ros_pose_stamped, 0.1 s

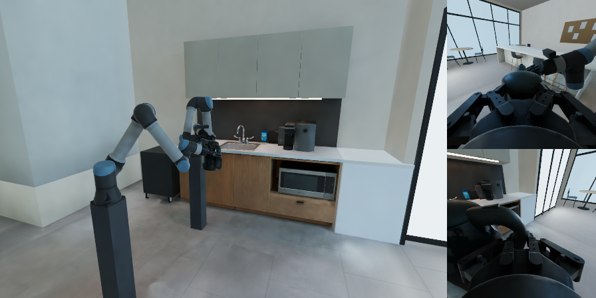R 513 -60 206, 64 69 -35, 73 -68 -1, 22. L 382 67 278, 70 -66 -27, -68 -73 4, 75. Camera 1099 -1557 611, -33 92 -22, 94 34 0
right_pose: {position: {x: 0.5128, y: -0.0597, z: 0.2062}, orientation: {x: -0.755, y: -0.325, z: -0.521, w: 0.231}}
right_gripper: {position: 0.0224}
left_pose: {position: {x: 0.3822, y: 0.0666, z: 0.2780}, orientation: {x: 0.744, y: -0.281, z: 0.558, w: 0.235}}
left_gripper: {position: 0.0753}

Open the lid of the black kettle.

right_pose: {position: {x: 0.5108, y: -0.0577, z: 0.2063}, orientation: {x: -0.754, y: -0.328, z: -0.520, w: 0.233}}
right_gripper: {position: 0.0000}
left_pose: {position: {x: 0.3924, y: 0.0607, z: 0.3086}, orientation: {x: 0.744, y: -0.278, z: 0.560, w: 0.235}}
left_gripper: {position: 0.0750}
